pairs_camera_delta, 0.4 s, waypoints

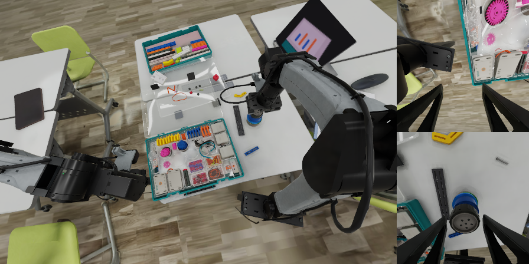R 237 -86 576, 9 30 95, 99 -10 -6, 62. L -217 176 498, 8 36 93, 99 -10 -5, 69. Camera 618, -10 -36 -93

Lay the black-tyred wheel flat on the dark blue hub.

R: position x=-5 y=-24 z=-49 rotation rx=+4.5 ry=-0.5 rz=-0.3 grip=+1 | L: position x=+0 y=+1 z=+0 rotation rx=-0.4 ry=+0.6 rz=-0.3 grip=-1
